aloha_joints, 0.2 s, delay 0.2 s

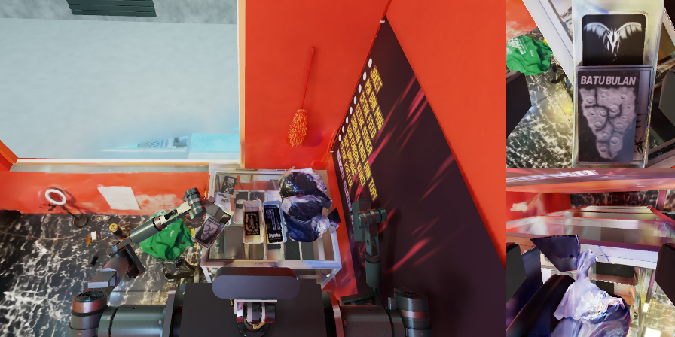R joints 117 -89 79 112 3 -120 -78, 426 -425 125, 31 0 -95, -95 1 -31, 80. L joints -123 -80 149 -108 -27 104 -37, 474 175 114, 21 -11 -97, -49 -87 -1, 80. Camera -100 19 1291, 57 -2 -82, 0 -100 3
[-2.145, -1.395, 2.593, -1.886, -0.469, 1.808, -0.640, 1.00, 2.040, -1.556, 1.385, 1.951, 0.051, -2.102, -1.353, 1.00]

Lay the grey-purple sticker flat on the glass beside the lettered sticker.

[-2.003, -1.237, 2.716, -2.051, -0.414, 1.728, -0.730, 1.00, 2.033, -1.556, 1.385, 1.952, 0.049, -2.097, -1.353, 1.00]
